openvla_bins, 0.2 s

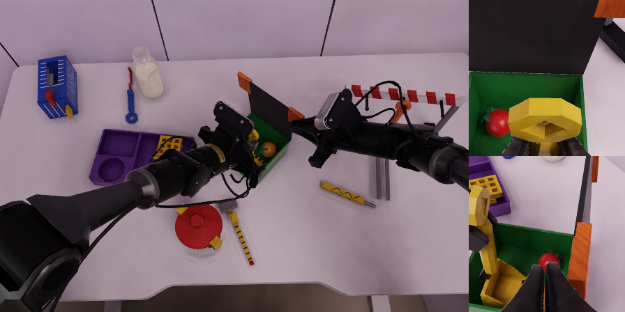R 122 -56 780, -75 -18 63, 50 -78 37, 0. L 30 -25 812, 51 -24 82, 76 56 -31, 14. Camera 850, -3 -44 -90

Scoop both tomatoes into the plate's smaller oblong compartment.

128 128 128 128 128 128 0 128 128 129 128 128 128 0
